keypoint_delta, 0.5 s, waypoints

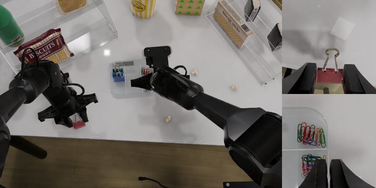R 50 806 354, -3 91 42, 100 -1 8, 2. L -182 814 235, 18 96 -21, 94 -11 31, 30. Camera 850, 0 93 36, 100 0 0

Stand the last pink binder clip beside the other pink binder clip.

R501501501503499499494499498 L480493491514496547528506541
